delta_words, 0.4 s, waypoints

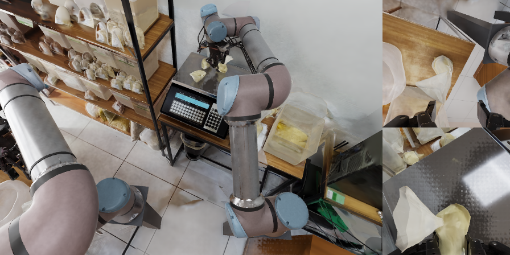R 176 845 833, 29 94 -18, -82 15 -55, 33. L -534 685 187, 17 84 -52, 97 -22 -4, 60. Camera 1058, 2 88 48, 100 -2 0

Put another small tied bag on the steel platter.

R left 2 up 6 away 1 ccw 1 open 39 L right 0 tipaway 0 open 1
